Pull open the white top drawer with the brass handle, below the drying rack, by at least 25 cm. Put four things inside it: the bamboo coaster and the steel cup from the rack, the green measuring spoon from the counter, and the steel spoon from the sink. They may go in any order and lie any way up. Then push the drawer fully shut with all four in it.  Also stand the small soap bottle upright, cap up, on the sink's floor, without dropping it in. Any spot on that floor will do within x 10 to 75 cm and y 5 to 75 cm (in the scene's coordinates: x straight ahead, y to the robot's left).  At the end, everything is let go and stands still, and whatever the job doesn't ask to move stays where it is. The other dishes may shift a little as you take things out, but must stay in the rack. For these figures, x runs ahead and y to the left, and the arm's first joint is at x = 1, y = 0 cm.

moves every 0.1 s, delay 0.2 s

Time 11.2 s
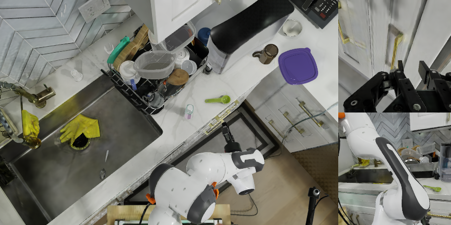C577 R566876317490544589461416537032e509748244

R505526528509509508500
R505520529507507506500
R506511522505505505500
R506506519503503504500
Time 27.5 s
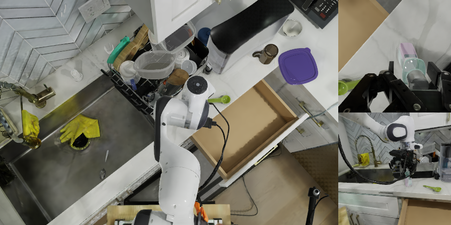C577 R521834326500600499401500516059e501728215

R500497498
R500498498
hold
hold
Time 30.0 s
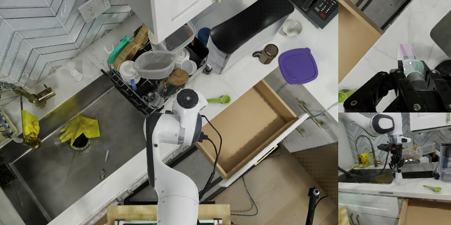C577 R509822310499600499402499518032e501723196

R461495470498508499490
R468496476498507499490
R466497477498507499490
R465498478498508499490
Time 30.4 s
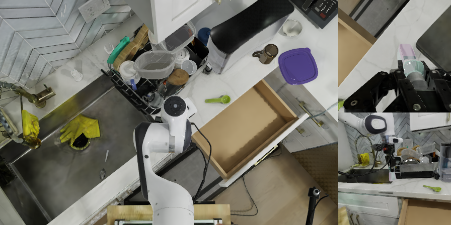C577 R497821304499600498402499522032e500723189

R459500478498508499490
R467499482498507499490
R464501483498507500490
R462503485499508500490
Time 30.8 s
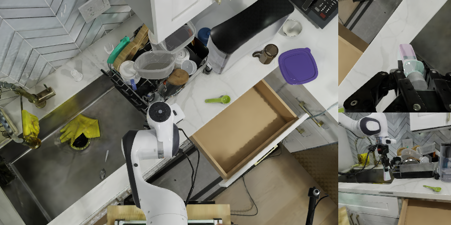C577 R487822299500600498403501525032e500723186

R456506485499509501490
R464504488499508501490
R463506490500508501490
R461508491500508501490
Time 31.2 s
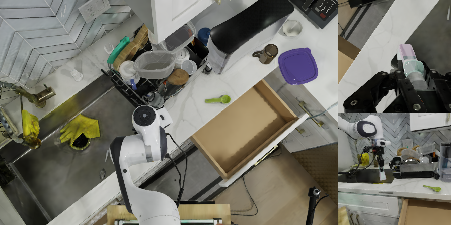C577 R477824296501600496404502528032e498723185

R455511491500509501490
R463510493500508501490
R462512495500508501490
R461515496500508501490
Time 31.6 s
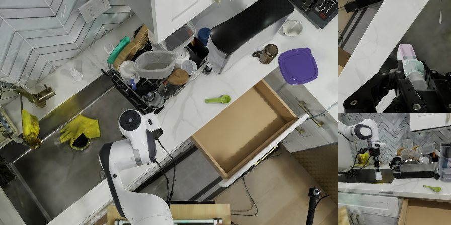C577 R466827293502600496405503532032e497723185

R455518496500509501490
R463515497499508501490
R462517496499508502490
R461519497499508502490
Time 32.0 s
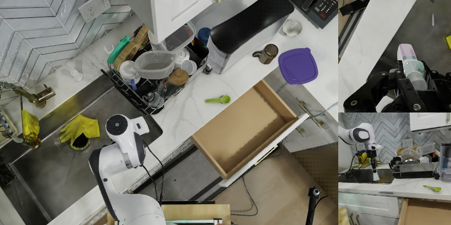C577 R455831291502600497407503536032e495723188

R456521496499508502490
R463517496499507501490
R462519496499507501490
R461520496499508501490
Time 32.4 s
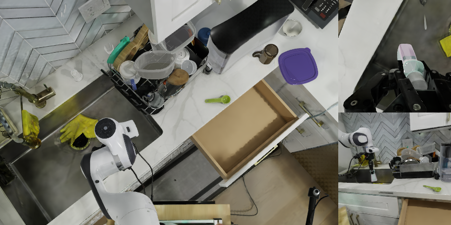C577 R446836289502600497408503539032e493723191

R456523496499509501490
R464519497499508501490
R463521498499507501490
R462522498499507501490
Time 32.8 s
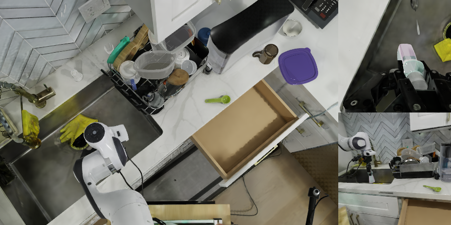C577 R435843287501600497410502543032e490724196

R458525498500508501490
R465519500499507500490
R464522499499507500490
R463524499499507500490
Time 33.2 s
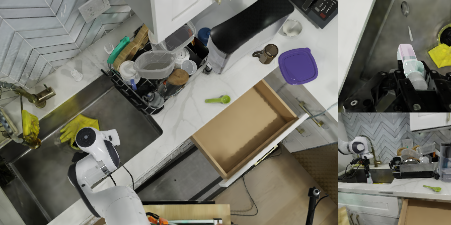C577 R426849284501600497412502547032e487725201

R459528498500507500490
R466523499500506500490
R465525498499507500490
R465527497499507500490
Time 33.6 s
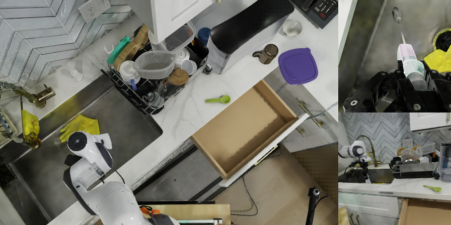C577 R418856282501600498413502549032e484727207

R461530496500508500490
R467525497500507500490
R467527495499507500490
R466529495499507500490
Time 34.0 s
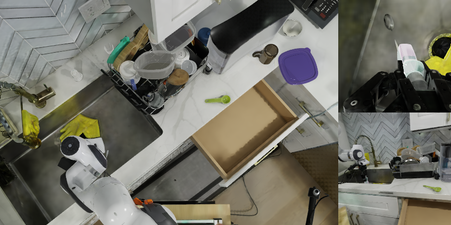C577 R410863280501600499415501552032e479729213

R463533494500507500490
R469527496500507500490
R470531495500507500490
R471533495500508500490
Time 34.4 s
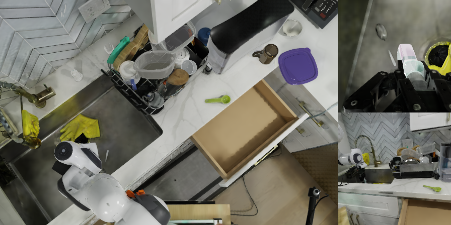C577 R402871276501600499416501554032e475733218

R471535494500508500490
R475530496500507500490
R479528498500507500490
R483526500501507500490
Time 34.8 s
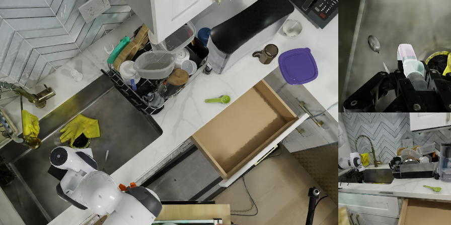C577 R395881272500600499418501557032e468737223

R485524502501507500490
R487521501501506500490
R490519503500505500490
R492516504500505500490
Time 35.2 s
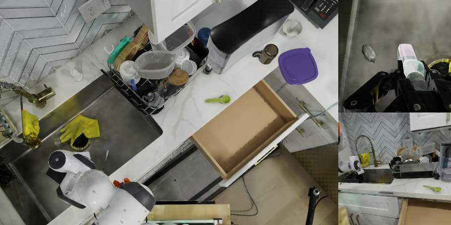C577 R392887271500600500420500559032e465741226

R494515505500505500490
R495514506500504499490
R495514505500504499490
R494514505501504499490
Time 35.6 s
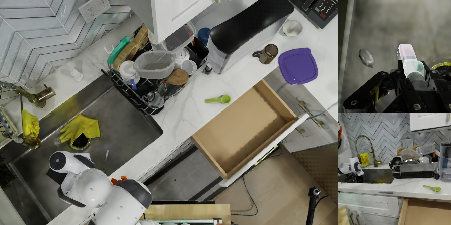C577 R392890271500600500420500560032e463743227

R494511504501504500490
R494509504500504500490
R495506504500504500490
R496504505500504500490
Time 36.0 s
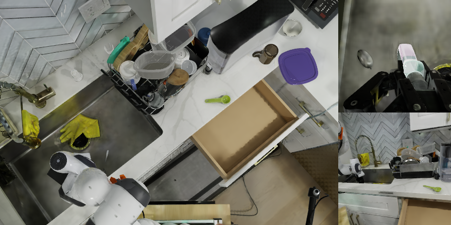C577 R391892271500600500420500560032e461744228

R496504505500504500490
R496504504500504499490
R496504503500503499490
R497504502
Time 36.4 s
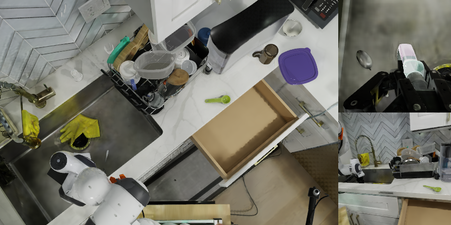C577 R391892272499600500421499561032e461744229

R499502501
hold
R502501499
R503501498
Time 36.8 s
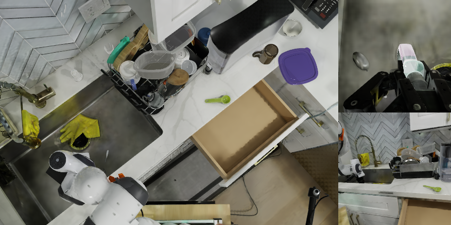C577 R390893272499600500422499563032e460745229

R503501498
R503501498
R503501498
R503501498
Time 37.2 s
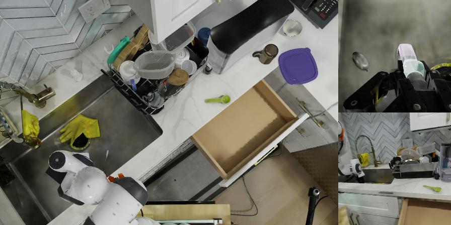C577 R390893272500600500422499562032e460745229

R503501499
R502501499
R502501499500500500520
R502501499500500500520
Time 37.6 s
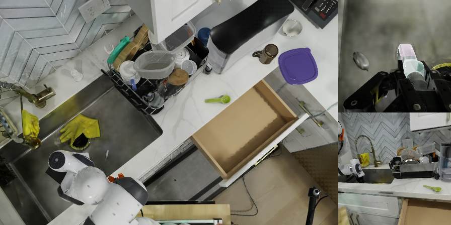C577 R390893272500600500422500562032e460745229

R502485499500500500520
R500468499500500501513
R505446504498496502505
R511427507496492503500
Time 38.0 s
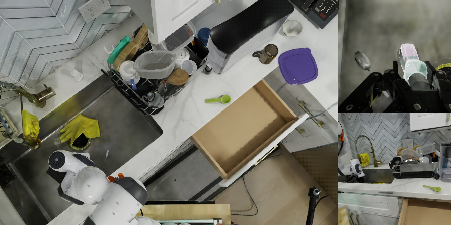C577 R391892272502600499422502563052e462743228

R524437514492488504500
R535454518490486504500
R539474518489485504500
R537498514488485505500
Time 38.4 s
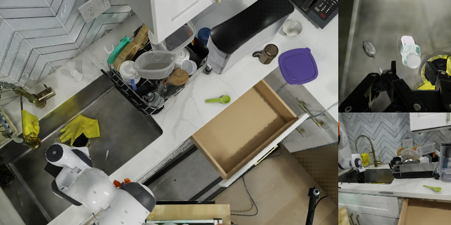C577 R396877276502600493418505556053e467739226

R532513510487485506500
R526521509487486507500
R521529507487486509500
R514531506488486510500e511521536
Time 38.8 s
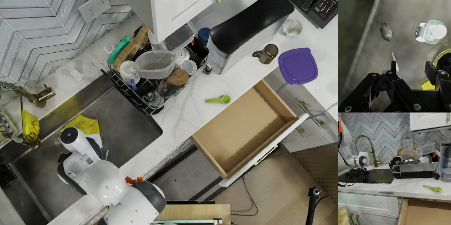C577 R410880280502598481411511544053e473739229

R508529506489488511500e511522535
R503524506491490510500
R499519506492491510500
R495513504494492510500
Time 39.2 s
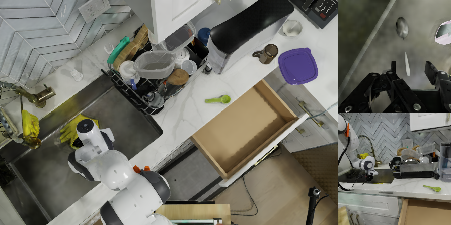C577 R418891281500595470406510532053e475744237

R492509503495493510500
R491505504495494509500
R492503504496495509500
R492502505497496509500
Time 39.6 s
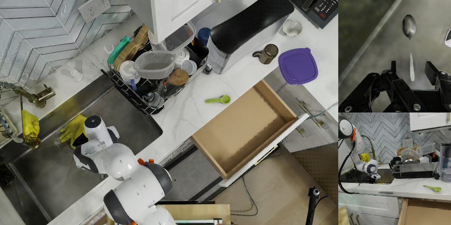C577 R420896280498594465403508525053e476748243

R492502505497496508500
R493502505497497508500
R492500505497497507500
R491498506498498507500
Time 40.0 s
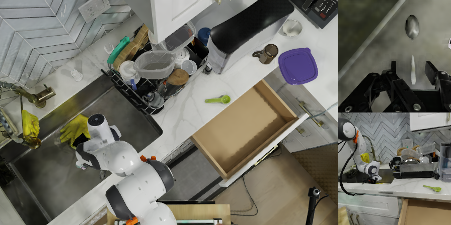C577 R420899280497592462402505521053e477751245

R490495506499499506500
R490493506500500506500
R490492505500500505500
R490492506500500505500
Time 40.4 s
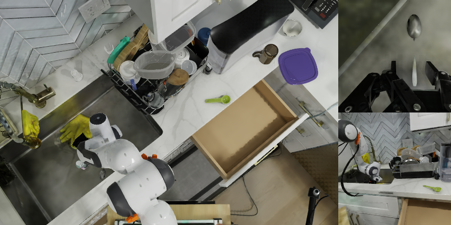C577 R420900280496592460402504520053e478752247

R493493506500500504500
R496496504500500503500
R499498501
hold
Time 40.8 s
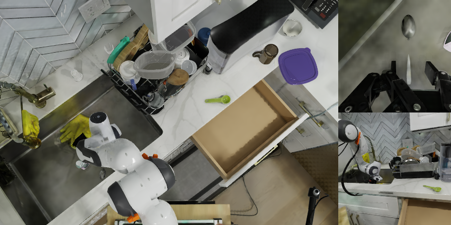C577 R418899281492591460402500520053e478752247

hold
hold
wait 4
R499505497503496499477
R497509495506491499477
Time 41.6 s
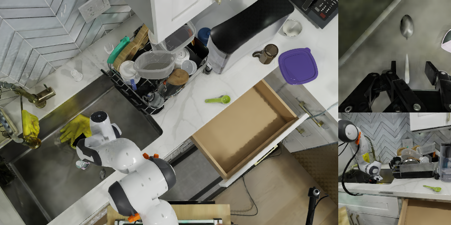C577 R418898281492591460402500520053e479752247

R496517493507490499480
R496522493507492499490
R498525495506494499500
R501523498506495499500
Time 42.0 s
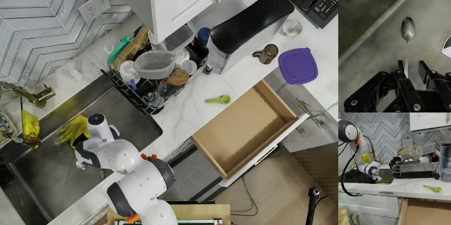C577 R416901278495592461401500513030e477753247

R502521501505497499500
R502518502505498499500
R502515504504499499500
R502513504504499499500
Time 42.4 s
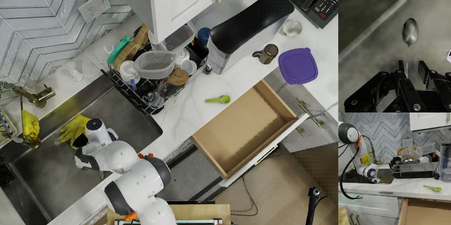C577 R416906276496593462400500510031e475755248

R502511504504499499500
R501510505504499500500
R501510505504499500500
R501510505504499500500
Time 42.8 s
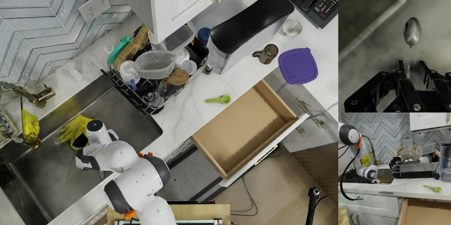C577 R416908275496593462400500510031e475756249

R501509504504499499500
R501509504504499499500
R501509505505499499500
R501508505505499499500
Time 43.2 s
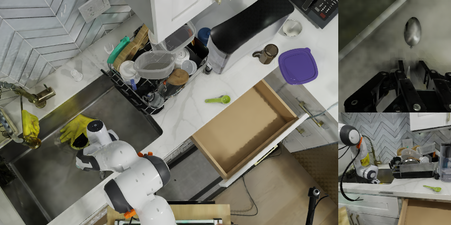C577 R416909275496592462400500510031e474757249

R501507505504499499500
R502506505504499499500
R502506505504499499500
R501505504503500499500
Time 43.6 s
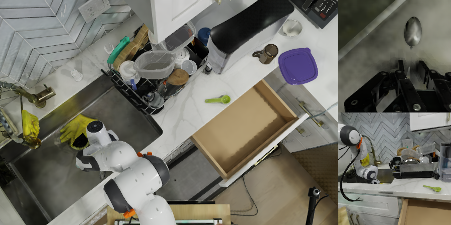C577 R416910275497593463400500509031e474757249

R501505504503500500500
R501505504503501500500
R501505504503501500500
R501505504503501500500
R501505504503501500500
R501505504503501500500
R501505504
R501505504
R501505504
R501505504503501500470
R501505504503501500470
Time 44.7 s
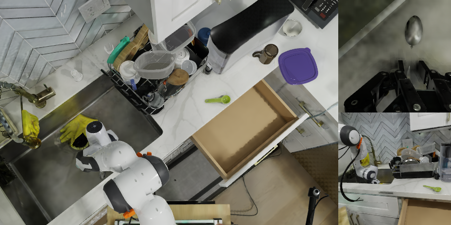C577 R416910275497593464400500508031e474757249

R502504504503501500472
R501504503502501500482
R501502501502500500492
R501501501502500500495
